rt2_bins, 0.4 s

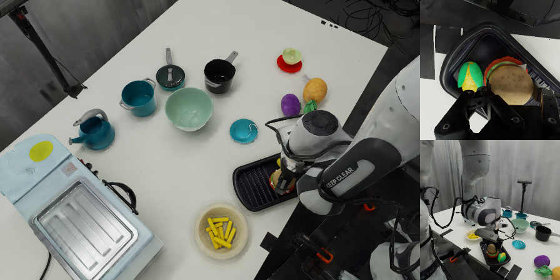R 361 29 52, -2 0 -100, -35 94 1, 62. Camera 287 389 890, 35 -29 -89, -64 -77 0

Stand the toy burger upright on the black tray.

0 128 128 125 128 128 128 191
